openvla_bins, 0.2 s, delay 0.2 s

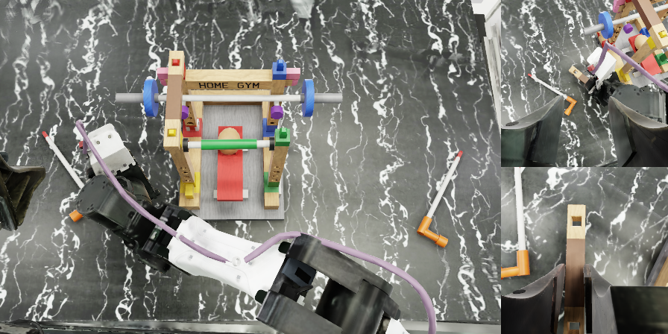R -226 16 778, -44 -54 72, 86 -47 18, 20. L -268 -3 504, 32 -62 71, 94 29 -16, 45. Camera 803, 2 -34 -94

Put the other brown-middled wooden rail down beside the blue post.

138 127 97 130 122 125 20 128 128 128 128 128 128 131
